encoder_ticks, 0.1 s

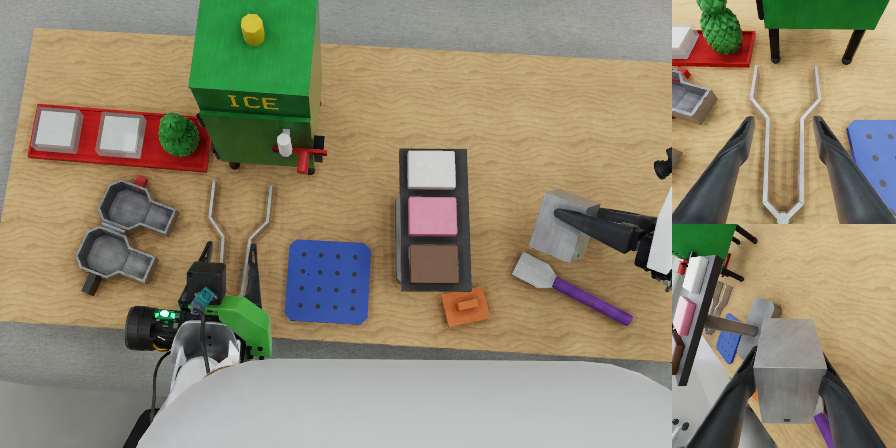R joints -32 -53 46 25 102 32 38, 316 -206 124, 44 75 -49, 34 -65 -68, 34. L joints 8 3 -12 -5 -2 8 15, 278 131 84, 91 -6 -40, -6 -100 0, 41. Camera 131 24 811, 24 0 -97, 1 -100 0
1680,1448,2567,2333,3204,2407,2477,34,2142,2084,1914,1992,2022,2134,2213,41

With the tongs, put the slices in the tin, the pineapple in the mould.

1823,1453,2504,2223,3275,2378,2281,0,2133,2120,1876,1993,1989,2175,2212,41
